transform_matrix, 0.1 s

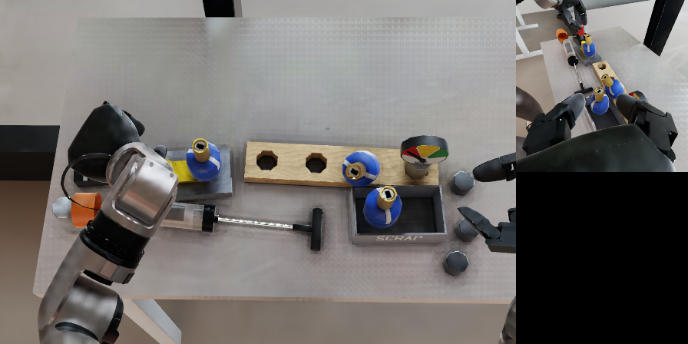R 269 -219 185, 39 82 -42, 90 -43 0, 38, tips -13 59 129, -14 105 127, -47 42 59. L 367 169 113, 35 -29 -89, 73 69 6, 28, tips 7 66 124, 8 101 131, 45 42 56. Camera 8 -4 865, 39 4 -92, 2 -100 -3
right matrix: 0.180 0.904 0.388 0.269 0.381 -0.428 0.820 -0.219 0.907 0.000 -0.422 0.185; gripper: 0.038; thumb: -0.013 0.059 0.129; index: -0.014 0.105 0.127; middle: -0.047 0.042 0.059
left matrix: -0.592 0.726 0.351 0.367 0.666 0.686 -0.295 0.169 -0.454 0.059 -0.889 0.113; gripper: 0.028; thumb: 0.007 0.066 0.124; index: 0.008 0.101 0.131; middle: 0.045 0.042 0.056

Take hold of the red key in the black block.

right matrix: 0.180 0.904 0.387 0.270 0.384 -0.427 0.819 -0.219 0.906 0.001 -0.424 0.185; gripper: 0.042; index: -0.013 0.105 0.127
left matrix: -0.641 0.597 0.482 0.372 0.529 0.799 -0.284 0.185 -0.555 0.073 -0.829 0.116; gripper: 0.037
